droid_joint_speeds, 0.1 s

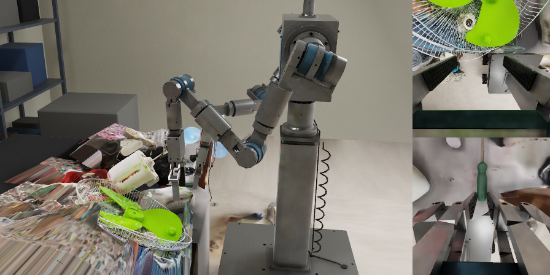R joints 126 -96 -125 -57 3 82 30, 439 -138 38, 23 -11 -97, 4 -99 12, 22. L joints -110 -90 104 -110 -8 132 -19, 403 392 258, -5 0 -100, 0 -100 0, 92. Camera 131 1705 948, 13 -93 -34, -99 -14 0

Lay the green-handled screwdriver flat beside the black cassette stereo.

[-0.01, -0.05, -0.02, 0.09, -0.11, -0.01, 0.20, 0.88, 0.00, 0.00, 0.00, 0.00, 0.00, 0.00, 0.00, 0.01]
